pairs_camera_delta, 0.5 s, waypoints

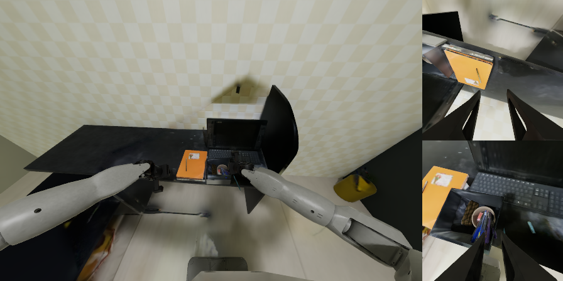R 141 177 805, -21 12 97, 97 -12 22, 29. L -278 204 722, 12 37 92, -97 23 4, 49. Base. Camera 844, 0 -72 -70

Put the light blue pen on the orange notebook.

R: position x=+48 y=+24 z=-11 rotation rx=+4.3 ry=+1.1 rz=+0.0 grip=+1 | L: position x=+1 y=-2 z=+0 rotation rx=+0.1 ry=+0.1 rz=-0.1 grip=+1
